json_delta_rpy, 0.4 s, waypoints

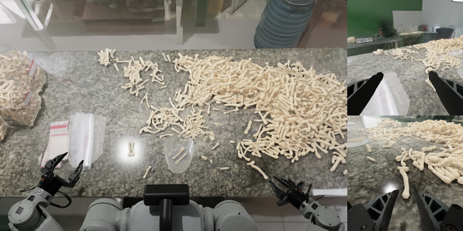R 194 -468 55, 71 50 -50, 58 -82 1, 32. L 257 399 226, 88 -39 -26, -41 -91 -3, 82. Camera -23 -37 1195, 44 2 -90, 0 -100 -2

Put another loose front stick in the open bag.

{"right": {"position": {"x": -1.4, "y": -3.1, "z": -3.5}, "rotation": {"roll": 0.0, "pitch": 0.3, "yaw": -0.4}, "grip": 0.40}}
